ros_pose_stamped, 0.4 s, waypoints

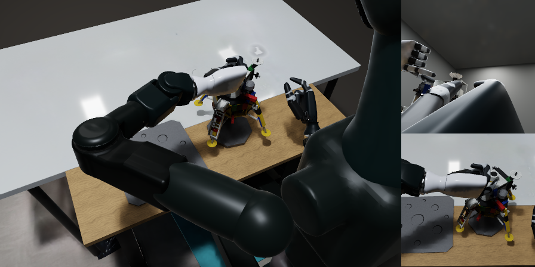R 387 -171 255, 62 34 70, 36 -92 13, 17, tips -31 63 213, -23 97 206, -28 67 143, -46 80 131, -69 89 130. L 457 -29 297, 58 -74 -34, -78 -63 4, 41, tips 6 62 219, 0 122 214, 16 73 153, 34 84 140, 58 94 142. Camera -140 383 901, 56 -28 -78, -45 -89 0
right_pose: {position: {x: 0.3872, y: -0.1710, z: 0.2551}, orientation: {x: -0.363, y: -0.130, z: -0.911, w: 0.147}}
right_gripper: {position: 0.0172}
right_thumb: {thumb_x: -0.0309, thumb_y: 0.0629, thumb_z: 0.2133}
right_index: {index_x: -0.0225, index_y: 0.0974, index_z: 0.2064}
right_middle: {middle_x: -0.0279, middle_y: 0.0667, middle_z: 0.1430}
right_ring: {ring_x: -0.0458, ring_y: 0.0801, ring_z: 0.1310}
right_little: {little_x: -0.0692, little_y: 0.0894, little_z: 0.1297}
left_pose: {position: {x: 0.4573, y: -0.0289, z: 0.2971}, orientation: {x: 0.744, y: -0.341, z: 0.512, w: 0.263}}
left_gripper: {position: 0.0406}
left_thumb: {thumb_x: 0.0056, thumb_y: 0.0618, thumb_z: 0.2190}
left_index: {index_x: 0.0003, index_y: 0.1216, index_z: 0.2141}
left_middle: {middle_x: 0.0157, middle_y: 0.0733, middle_z: 0.1527}
left_ring: {ring_x: 0.0342, ring_y: 0.0840, ring_z: 0.1403}
left_little: {little_x: 0.0582, little_y: 0.0943, little_z: 0.1422}

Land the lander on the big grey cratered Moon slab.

right_pose: {position: {x: 0.3871, y: -0.1708, z: 0.2551}, orientation: {x: -0.363, y: -0.130, z: -0.911, w: 0.147}}
right_gripper: {position: 0.0234}
right_thumb: {thumb_x: -0.0310, thumb_y: 0.0632, thumb_z: 0.2132}
right_index: {index_x: -0.0226, index_y: 0.0967, index_z: 0.2061}
left_pose: {position: {x: 0.4715, y: -0.0432, z: 0.2775}, orientation: {x: 0.735, y: -0.362, z: 0.503, w: 0.274}}
left_gripper: {position: 0.0470}
left_thumb: {thumb_x: 0.0057, thumb_y: 0.0621, thumb_z: 0.2190}
left_index: {index_x: 0.0005, index_y: 0.1208, index_z: 0.2141}
left_middle: {middle_x: 0.0157, middle_y: 0.0733, middle_z: 0.1526}
